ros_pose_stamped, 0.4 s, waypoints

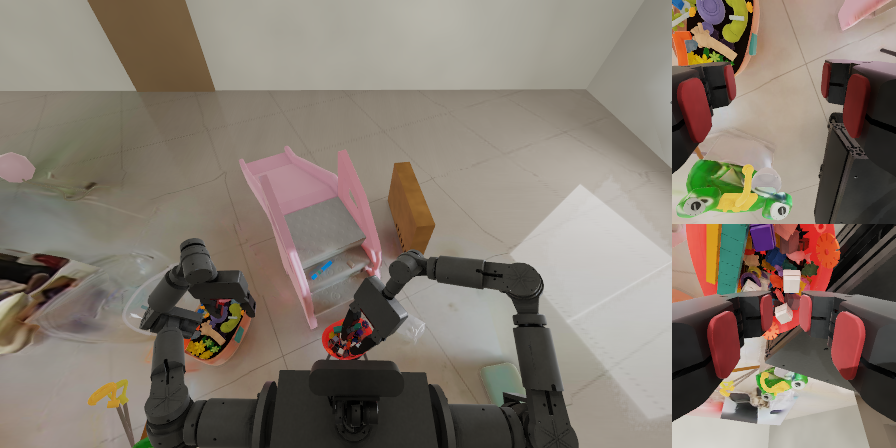R 284 -12 494, -26 38 -89, -83 -56 0, 43. L 384 441 520, 1 2 -100, 1 -100 -2, 106. Camera -65 25 1623, 63 2 -77, 2 -100 -1
right_pose: {position: {x: 0.2837, y: -0.0118, z: 0.4936}, orientation: {x: -0.858, y: 0.455, z: 0.212, w: 0.111}}
right_gripper: {position: 0.0428}
left_pose: {position: {x: 0.3845, y: 0.4406, z: 0.5203}, orientation: {x: -1.000, y: -0.003, z: -0.005, w: 0.008}}
left_gripper: {position: 0.1060}

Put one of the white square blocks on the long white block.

right_pose: {position: {x: 0.2846, y: -0.0120, z: 0.4806}, orientation: {x: -0.859, y: 0.453, z: 0.212, w: 0.109}}
right_gripper: {position: 0.0477}
left_pose: {position: {x: 0.3846, y: 0.4405, z: 0.5205}, orientation: {x: -1.000, y: -0.004, z: -0.005, w: 0.007}}
